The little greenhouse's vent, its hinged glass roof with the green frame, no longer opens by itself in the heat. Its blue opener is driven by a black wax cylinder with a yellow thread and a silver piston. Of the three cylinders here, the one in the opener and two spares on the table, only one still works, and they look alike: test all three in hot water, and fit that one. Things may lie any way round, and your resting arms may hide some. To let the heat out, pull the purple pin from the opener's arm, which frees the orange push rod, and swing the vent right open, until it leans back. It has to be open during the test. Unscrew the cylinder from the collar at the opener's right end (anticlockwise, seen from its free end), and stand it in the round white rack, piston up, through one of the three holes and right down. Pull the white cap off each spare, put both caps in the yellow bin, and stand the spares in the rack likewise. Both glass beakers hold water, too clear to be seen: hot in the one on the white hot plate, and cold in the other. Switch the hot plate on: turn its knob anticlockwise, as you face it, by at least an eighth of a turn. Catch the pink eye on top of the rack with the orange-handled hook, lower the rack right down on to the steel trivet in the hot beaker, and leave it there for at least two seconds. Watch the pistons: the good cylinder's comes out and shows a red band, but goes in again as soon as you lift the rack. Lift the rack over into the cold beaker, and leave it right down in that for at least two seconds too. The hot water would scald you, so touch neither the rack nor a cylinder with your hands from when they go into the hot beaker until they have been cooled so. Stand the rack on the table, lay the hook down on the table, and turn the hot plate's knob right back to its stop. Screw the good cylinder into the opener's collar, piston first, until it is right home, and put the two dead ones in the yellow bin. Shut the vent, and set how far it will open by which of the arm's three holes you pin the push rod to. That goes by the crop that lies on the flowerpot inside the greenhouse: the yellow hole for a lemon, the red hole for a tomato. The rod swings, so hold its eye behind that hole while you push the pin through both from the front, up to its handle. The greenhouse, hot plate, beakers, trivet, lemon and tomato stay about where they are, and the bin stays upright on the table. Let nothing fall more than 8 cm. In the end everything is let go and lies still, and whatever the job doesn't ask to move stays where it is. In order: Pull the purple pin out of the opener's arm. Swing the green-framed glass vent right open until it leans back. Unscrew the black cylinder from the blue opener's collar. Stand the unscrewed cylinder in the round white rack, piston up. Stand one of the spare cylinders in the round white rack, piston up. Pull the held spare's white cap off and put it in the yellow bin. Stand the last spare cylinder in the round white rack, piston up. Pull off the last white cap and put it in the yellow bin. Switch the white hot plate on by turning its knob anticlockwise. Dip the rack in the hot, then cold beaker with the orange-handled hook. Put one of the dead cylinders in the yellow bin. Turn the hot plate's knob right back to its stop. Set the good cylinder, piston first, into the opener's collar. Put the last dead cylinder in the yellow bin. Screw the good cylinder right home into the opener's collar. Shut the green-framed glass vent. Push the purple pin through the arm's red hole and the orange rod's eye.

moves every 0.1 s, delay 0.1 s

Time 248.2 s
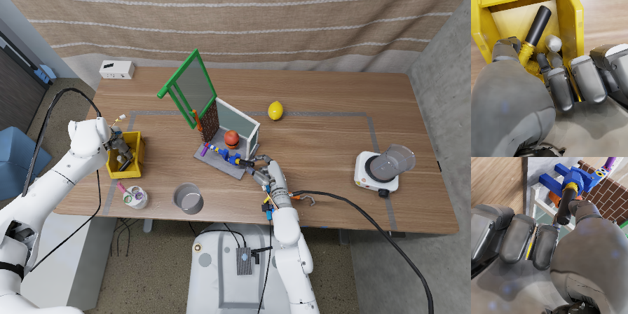C565 R510689333421543544440460431016e549657188 L393700346503588453433537565031e388615253

R496502496495501502500e504501502 L499488501e497495499
R495501497494502503500 L499485502
R495501497493502504500 L499484501
R495501497495501503500e502501503 L499488502e498495500
R495501497496500502500 L499489502
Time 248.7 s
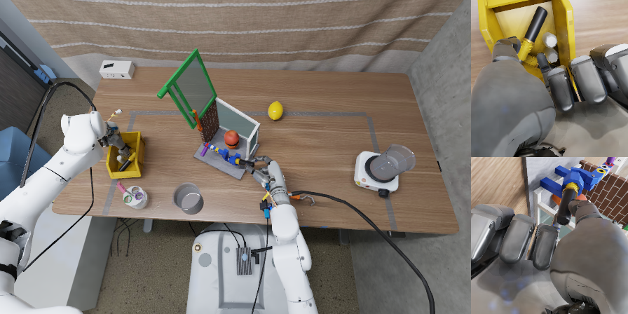C565 R510689333421543544438451439016e547658190 L393694346503588453433537565031e387612253

R495501497 L499493500
R495501497496500503500 L499492501
R495501497495501504500 L499491501
R495501497496501503500e503501504 L499493501e499496500
R495501497496501502500 L499494501
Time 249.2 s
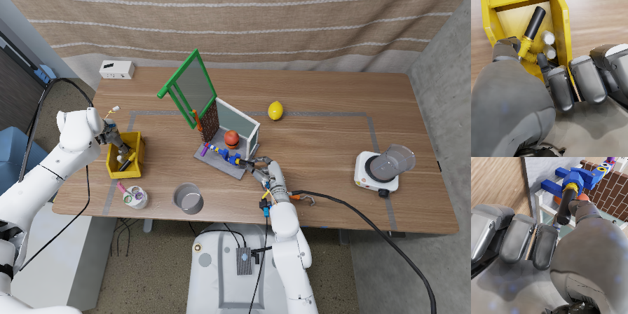C565 R510689333421543544438445444016e547658192 L393690346503589454433537565031e386611253

R495501497496500502500 L500494500
R495501497495501503500 L500492500
R495501497496500503500e502502505 L500494500e499497500
R495501497496500503500 L499494500
R495501497 L500497500
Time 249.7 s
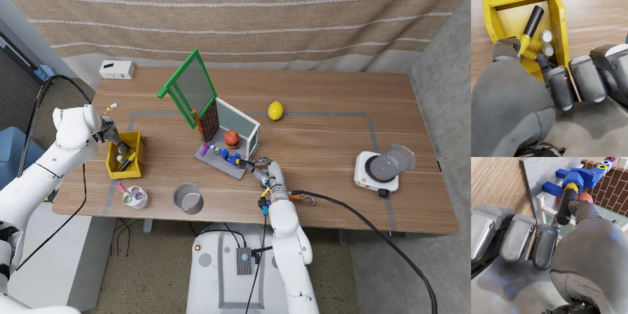C565 R510689333421544544438440449016e547659194 L393687346503589454433536565031e385609253

R494501497e505501502 Le499498501
R494501497493502504500
R495501497493502504500e497502510 Le499498500
R495500498496501503500e503502507 Le500499500
R495500498493502504500
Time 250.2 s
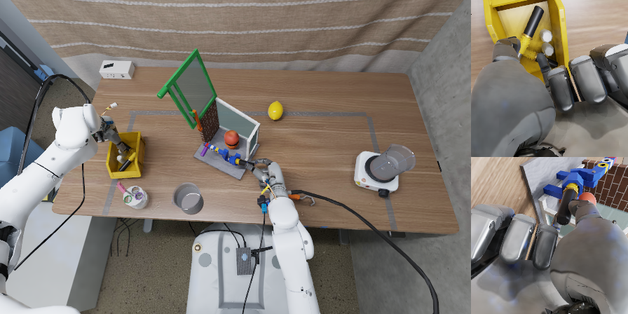C565 R510689333421544543439435456016e547660198 L393687346503589454433536565031e385608253

R495500498494502504500
R495500498497501503500
R495500498
R495500498
R495500498
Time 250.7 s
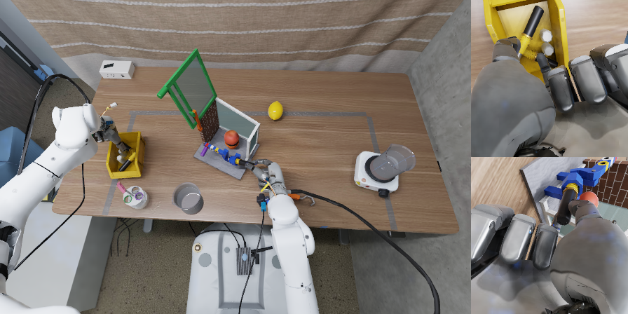C565 R510689333422544543439431461016e545660200 L393687346503589454433536565031e385608253

R495500498
R495500498
R495500498
R495500498
R495500498
R495501499
R495501499
R495500498
R495500498499499501517
R496501499499499501517
R499500500500499500507
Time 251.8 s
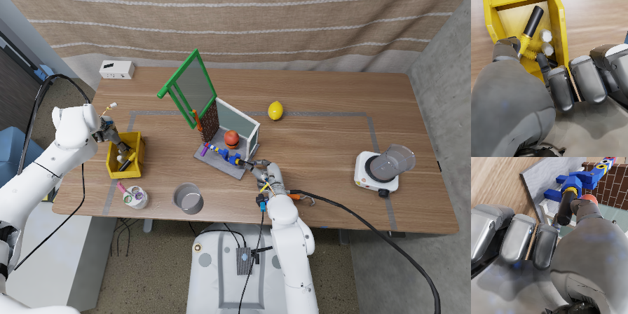C565 R508689332420543542441429461023e545660200 L393687346503589454433536565031e385608253

R504500502
R504500502
R504500502
R506500502508500494500
R508500503515499490500
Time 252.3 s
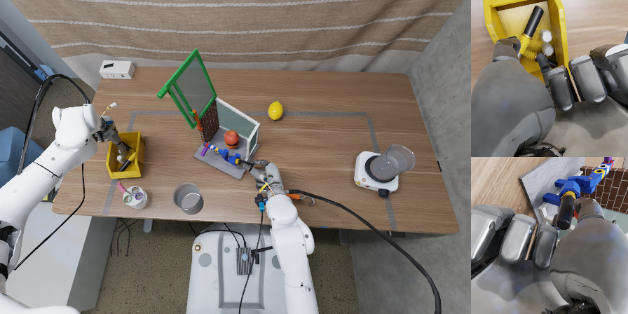C565 R508688333421543543440431459027e546660200 L393687346503589454433536565031e385608253

R502506496515496489500
R499509494514495489500
R499507495515495489500
R499507495515495488500
R500507495514495488500
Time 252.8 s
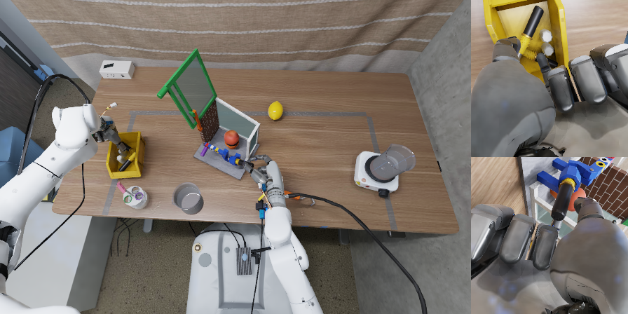C565 R510687334426544551433459438027e556659191 L393687346503589454433536565031e385608253

R499506496514495488500
R499506497514495488500
R499506497514495488500
R500504498514495487500
R499504499514495487500
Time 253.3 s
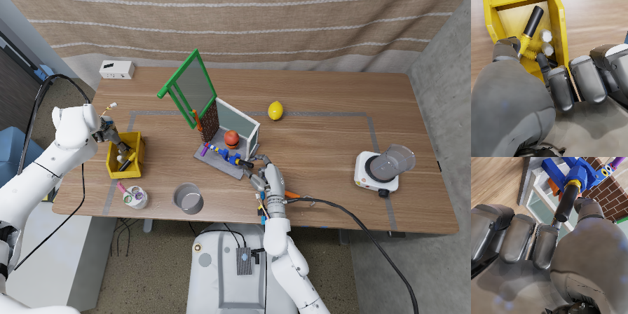C565 R510688333431544557433491426027e566659192 L393687346503589454433536565031e385608253

R499503500514495487500
R499503500514494486500
R500503500514494486500
R500503500513495486500
R500503500513495486500
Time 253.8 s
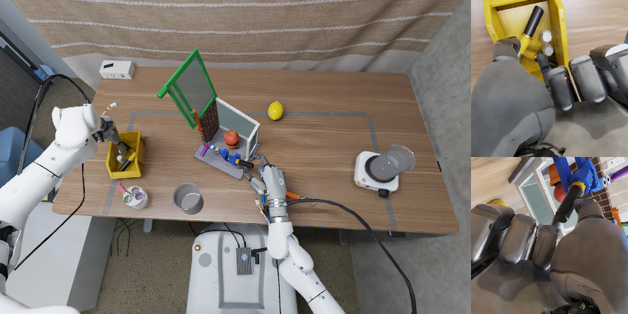C565 R509689332437545563442526423027e574659198 L393687346503589454433536565031e385608253

R499501500513494486500
R500502501513494486500
R501501501513495486500
R501502501512495486500
R500501501512495485500
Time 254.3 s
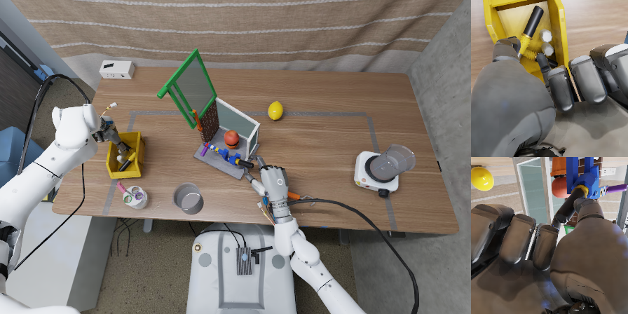C565 R509689332442545568460557428027e580658206 L393687346503589454433536565031e385608253

R500501501512494485500
R501500501512494485500
R501500501511495484500
R501500501511495484500
R501499501511495485500
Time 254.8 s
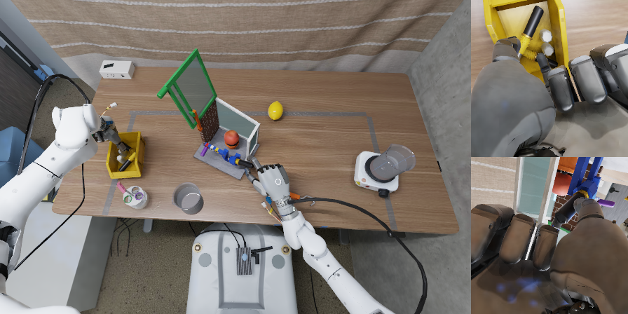C565 R509689332448546572486578439027e586656213 L393687346503589454433536565031e385608253

R502500502511495485500e507497509
R501500502511494484500e508496508
R503499503510495484500
R504497503510495484500
R502497502510495484500
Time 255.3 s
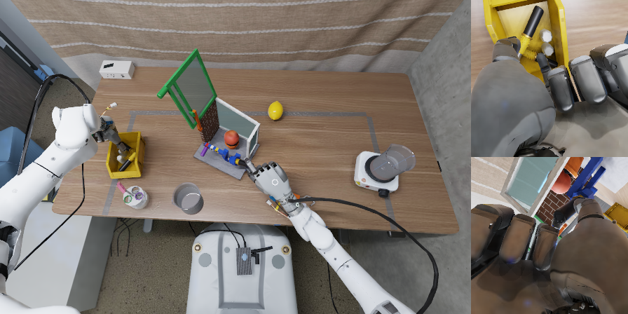C565 R509690332454547575515588455027e591654217 L393687346503589454433536565031e385608253

R501498501506497491480
R500498501502499497480
R499499499501500499495
R500499499501500500495
R500500499500500500495
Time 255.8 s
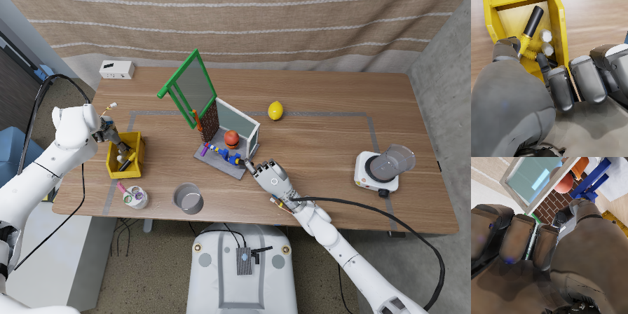C565 R510689333457546577527589462017e594652219 L393687346503589454433536565031e385608253

R499500499493503503490
R499500499487506507490
R499500499485508508490
R499500498485508508490
R499500498485508508490
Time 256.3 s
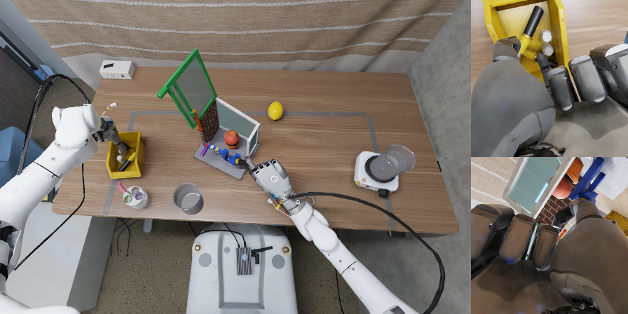C565 R510689333458556572515582445017e593653214 L393687346503589454433536565031e385608253

R499499498485508508490
R499499498485508508490
R499499499485508508490
R499499499485508508490
R499498499485508508490
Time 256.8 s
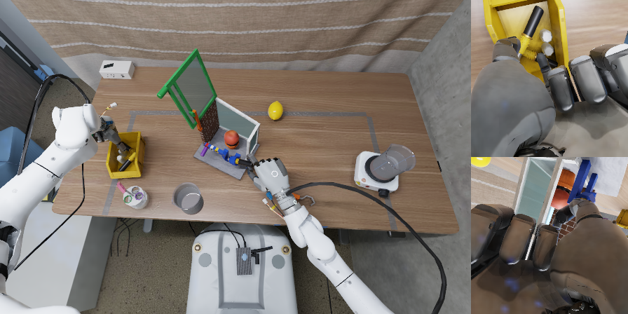C565 R510690333459568561495565424017e590654206 L393687346503589454433536565031e385608253

R499499499484509508490
R499499499484509508490
R499499499485508508490
R499499499485508508490
R499498500485508508490
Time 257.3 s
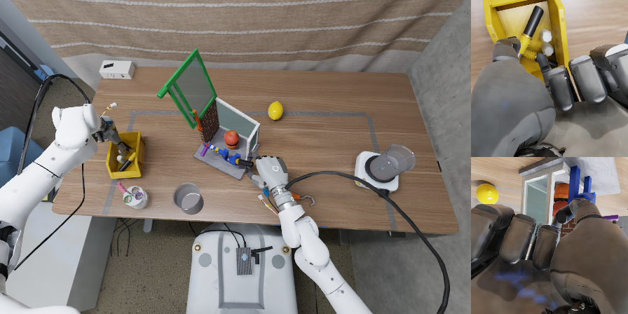C565 R509690333457578546475539411017e583656201 L393687346503589454433536565031e385608253

R499498500485509509490
R499498500485509509490
R499498500484508509490
R498498500484508508490
R498498501485508508490
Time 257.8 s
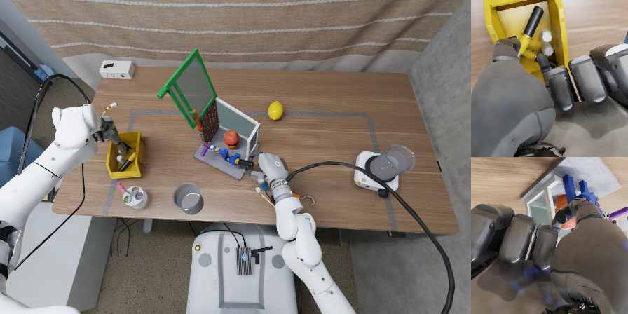C565 R510690333451582530458508410017e573659201 L393687346503589454433536565031e385608253

R498498501485508509490
R498498501485508509490
R498498501485509508490
R497498501484509508490
R497498501491505505490
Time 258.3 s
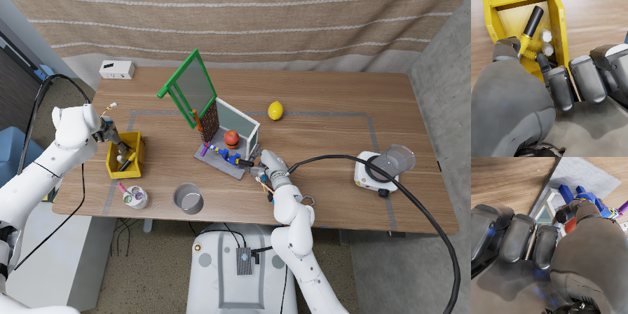C565 R510690333443581515446477419017e564662207 L393687346503589454433536565031e385608253

R498498502498501502490
R498498501
R498498501
R498498501
R498498501
R498498501
R499499501
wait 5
R499499500500500500515
R499499500500500500515
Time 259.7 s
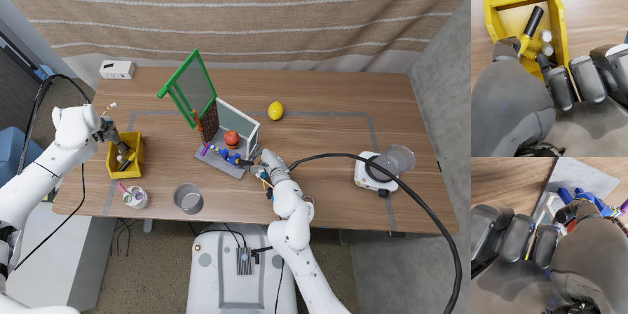C565 R509690333441580513445472422017e561662211 L393687346503589454433536565031e385608253

R499499500500500500509
R503503499
R503504499
R503503499
R502502499
